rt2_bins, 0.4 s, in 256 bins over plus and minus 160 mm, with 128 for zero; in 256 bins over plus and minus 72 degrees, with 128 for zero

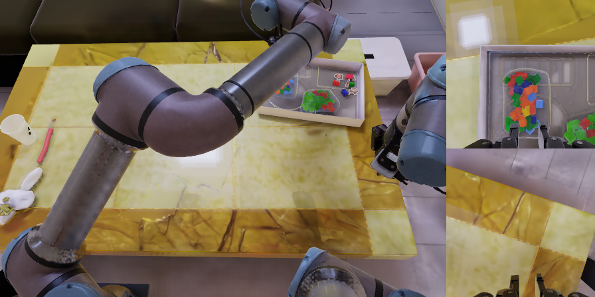R 316 -326 201, 0 -1 -100, -95 -31 1, 19. L 724 -162 120, 1 -2 -100, -18 -98 2, 23. Camera 1 -1 857, 49 5 -87, 2 -100 -4

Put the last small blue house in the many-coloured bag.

1 128 128 128 128 128 128 198 128 128 128 128 128 128 184
